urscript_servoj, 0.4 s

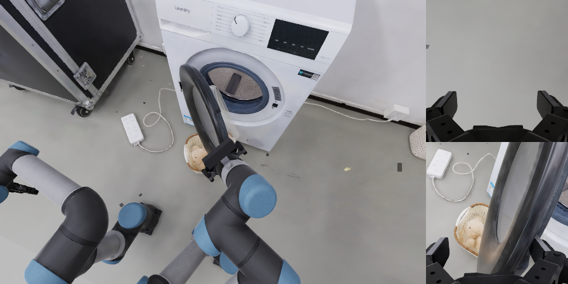R joints -202 -129 91 -72 -53 -79, 290 -62 593, 48 46 -75, 83 -51 22, 85. L joints -98 -96 102 -96 -90 69, -76 708 308, -1 0 -100, 23 -97 0, 85. Camera 61 -133 1214, 39 15 -91, 36 -93 0
servoj([-3.5267, -2.2549, 1.5926, -1.2528, -0.9173, -1.3702]) # right
rq_move(0) # right
servoj([-1.7023, -1.6809, 1.7822, -1.6713, -1.5655, 1.2030]) # left
rq_move(0) # left

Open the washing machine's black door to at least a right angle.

servoj([-2.7211, -2.1917, 1.6328, -1.6627, -1.4081, -0.5434]) # right
